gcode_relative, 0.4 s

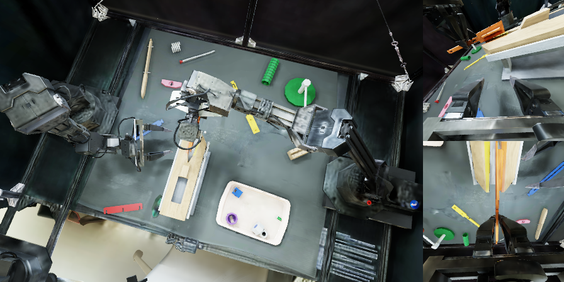R 67 71 145, -1 0 -100, -2 100 0, 5. L -22 155 67, 33 -92 -23, -90 -23 -37, 61. Camera -204 -40 936, 24 7 -97, 26 -97 0

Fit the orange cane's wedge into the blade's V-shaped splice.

T1 G91 G1 X-0.7 Y-0.5 Z-9.1 A0.3 B-0.7 C-0.1 S0.0
T2 G91 G1 X0.0 Y0.0 Z0.0 A0.0 B0.0 C0.0 S61.2
